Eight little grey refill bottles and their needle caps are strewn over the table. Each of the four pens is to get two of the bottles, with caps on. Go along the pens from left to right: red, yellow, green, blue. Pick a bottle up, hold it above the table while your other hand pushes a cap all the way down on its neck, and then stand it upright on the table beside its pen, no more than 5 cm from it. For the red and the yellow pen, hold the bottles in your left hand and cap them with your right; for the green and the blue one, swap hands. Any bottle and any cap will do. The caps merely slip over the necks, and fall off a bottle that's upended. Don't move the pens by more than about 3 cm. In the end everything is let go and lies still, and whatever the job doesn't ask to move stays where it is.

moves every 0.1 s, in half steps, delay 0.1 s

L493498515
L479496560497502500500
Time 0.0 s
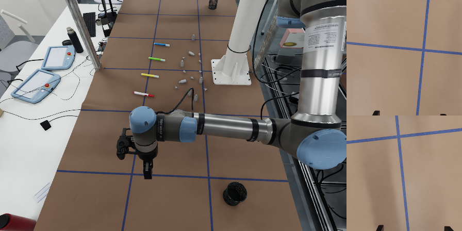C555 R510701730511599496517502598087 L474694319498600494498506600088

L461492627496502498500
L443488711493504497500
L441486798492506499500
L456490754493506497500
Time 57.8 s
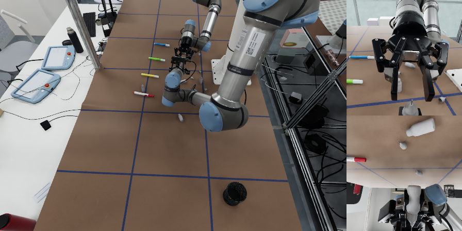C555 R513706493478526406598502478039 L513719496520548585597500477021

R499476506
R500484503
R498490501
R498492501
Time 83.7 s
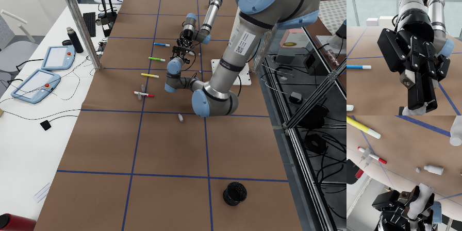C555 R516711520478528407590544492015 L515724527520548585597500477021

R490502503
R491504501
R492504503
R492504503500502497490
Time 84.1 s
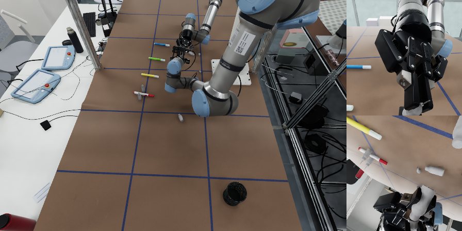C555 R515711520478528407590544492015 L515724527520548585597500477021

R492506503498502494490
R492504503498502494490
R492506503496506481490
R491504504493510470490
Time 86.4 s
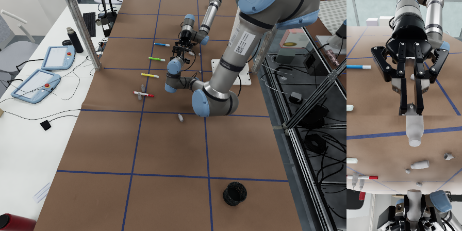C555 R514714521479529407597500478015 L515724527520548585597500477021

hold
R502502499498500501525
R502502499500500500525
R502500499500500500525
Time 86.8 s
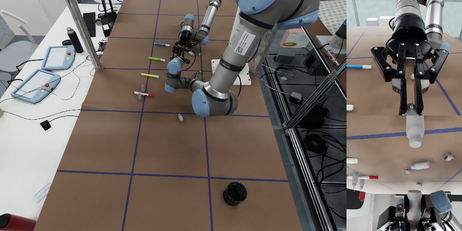C555 R514714521479528407598501478015 L515724527520548585597500477021

R502500499500500500525
R502490503500500500523
R504482509499500498509
R505472514
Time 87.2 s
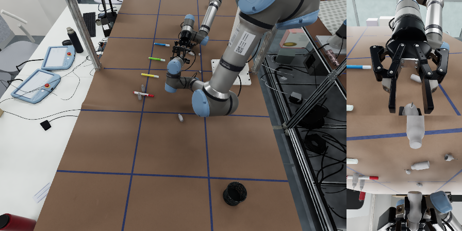C555 R514714521478529407597501478039 L515724527520548585597500477021

R504466516
R503462515
R502460513
R501468509
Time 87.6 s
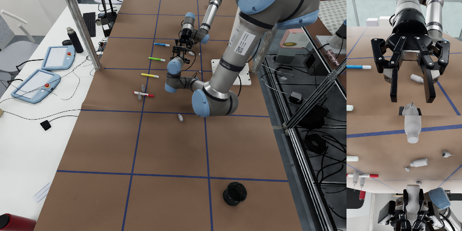C555 R514711523479528407597500478040 L515724527520548585597500477021

R499476506
R498486504
R498490501
R498494501
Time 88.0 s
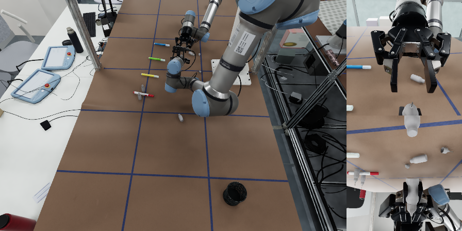C555 R515708524479528407597500478040 L515724527520548585597500477021

R498494501
R498496501
hold
hold
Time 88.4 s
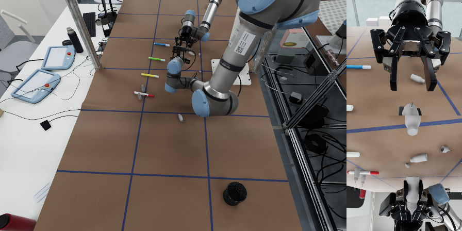C555 R514707524479528407597500478040 L515724527520548585597500477021

L490504503499494498490
L462516512494482495490
L420532523486462491490
L375554531478440486490
L329572529471418484490
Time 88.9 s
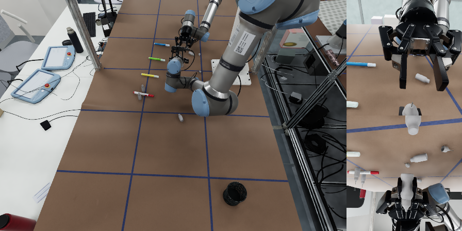C555 R514707524479528406597500478040 L511725528515550585599498484021

L295584520466402483490
L275590502465390486490
L268588479466386490490
L277578461469388498490
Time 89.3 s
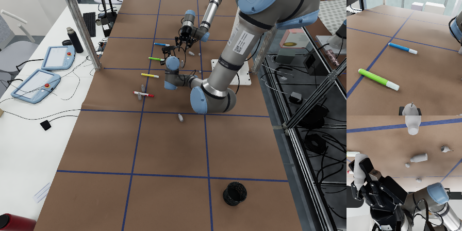C555 R514707524479528406597500478040 L488735531487561578597491523021

L298564446472398503490
L333546443477412506490
L378530450483434507490
L422518463489458505490
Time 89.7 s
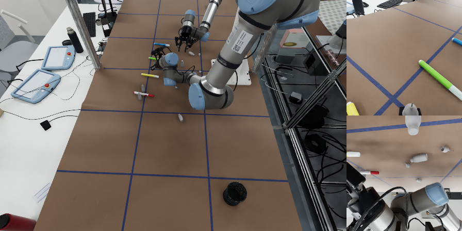C555 R514707524479528406597500478040 L463743526457570558578496562021

L456510477495476504490
L479506488497488502490
L489504495498494501490
L496502498
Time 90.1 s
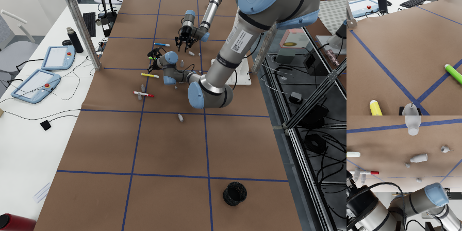C555 R514707524479528407597500478040 L456744523449570549569500572021

hold
hold
hold
hold
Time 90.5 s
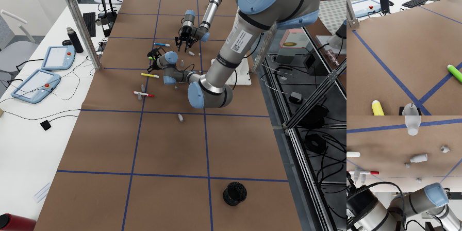C555 R514707524479528407597500478040 L456745523448570548568500573021

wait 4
R506504508506500501500 L500506500
R512510513512500499500 L500512500
R517514520517500500500 L500518500
R522518524520500498500 L499524498
R524520527523498498500 L499522498
R525522529523498498500 L497520500
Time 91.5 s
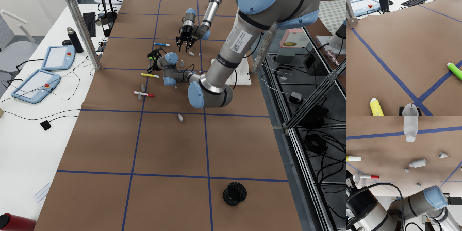C555 R516709526478534408597501478040 L456746523448571548568500573021

R525522529523498498500 L497516500
R527522530522498496500 L498512501
R527522530522498496500 L500508500
R527520530524498495500 L500506500
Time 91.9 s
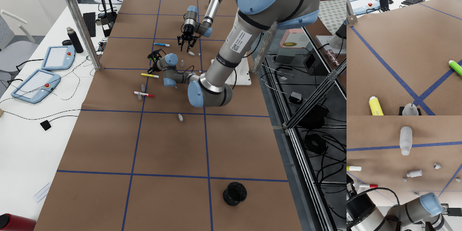C555 R519711529479543412598502478040 L456748523448571548568500573021

R525520529525498497500 L499504498
R525520529525498497500
R525520529523498498500 L499502498500500500514
R525522531523498498500 L499500498500500500514
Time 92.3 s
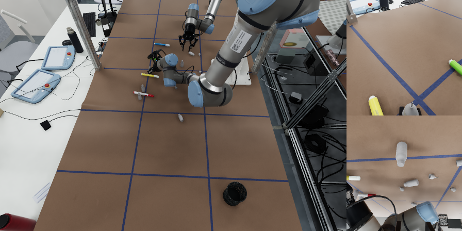C555 R522714532481552417598503479040 L456749523448570548568500573021

R525522531522498496500 L499500498500500500514
R525522531524498495500 L499500498500500500514
R527520530524498495500 L499494498500500500510
R527520530525498497500 L500488500
